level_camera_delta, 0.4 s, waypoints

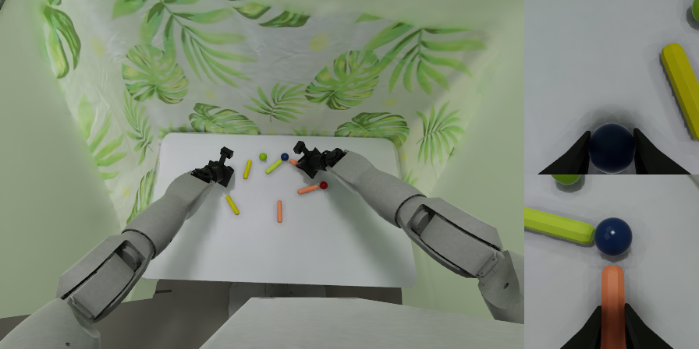R 142 958 448, -51 79 33, 54 0 84, 18. L -148 965 427, 31 79 53, 86 0 -51, 34. Base. Head 0 66. Camera 984, -1 92 39, 100 1 0

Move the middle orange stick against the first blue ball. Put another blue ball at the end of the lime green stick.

R500502501500500501493 L499500500500500500492
